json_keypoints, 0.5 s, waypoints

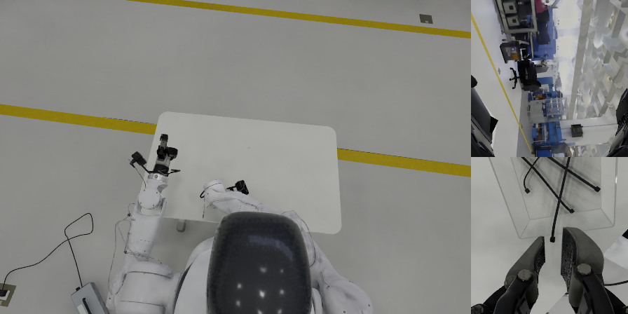R 389 95 55, 16 -14 -98, -88 -47 -8, 15. L 535 338 361, 99 -6 10, -10 -1 100, 120. Camera 26 37 1359, 42 3 -91, 10 -99 2
{"right": {"points": [369.5, 112.3, 171.8, 404.2, 103.6, 56.0, 373.6, 87.0, 53.3]}, "left": {"points": [416.1, 345.7, 349.4, 528.6, 337.5, 430.7, 542.1, 338.5, 291.1]}}

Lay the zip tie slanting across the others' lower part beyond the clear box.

{"right": {"points": [370.3, 111.1, 170.4, 398.3, 98.2, 54.0, 380.7, 88.8, 52.5]}}
